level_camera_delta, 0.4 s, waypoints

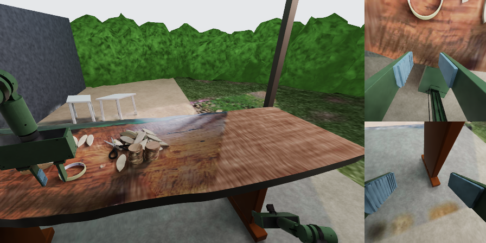R 386 762 554, -3 67 74, 100 1 2, 86. L -363 357 370, -5 99 15, 95 0 31, 45. Base. Camera 456, 0 44 90, 100 0 0

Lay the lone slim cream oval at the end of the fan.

R500500500 L500500500500500500500 B519495487
